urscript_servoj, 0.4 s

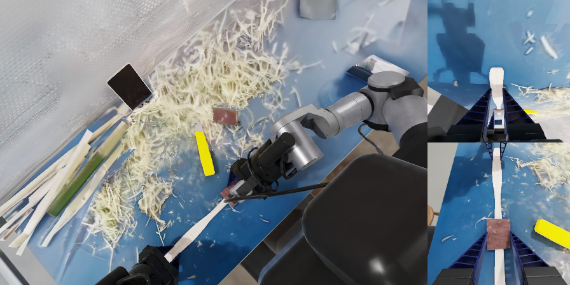R joints -33 -40 52 -130 -51 70 -105, 213 39 15, 1 63 -78, 100 0 1, 51. L joints 3 97 -24 -123 103 45 -17, 211 281 12, 0 -38 -93, 100 -1 0, 26. Camera 231 95 979, 13 -11 -98, -69 -72 -1
servoj([-0.5731, -0.6947, 0.9082, -2.2756, -0.8833, 1.2221, -1.8335]) # right
rq_move(130) # right
servoj([0.0580, 1.6869, -0.4201, -2.1421, 1.7996, 0.7841, -0.2964]) # left
rq_move(191) # left

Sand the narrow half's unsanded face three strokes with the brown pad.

servoj([-0.5350, -0.7829, 0.8787, -2.3034, -0.9283, 1.1920, -1.8757]) # right
rq_move(231) # right
rq_move(255) # left
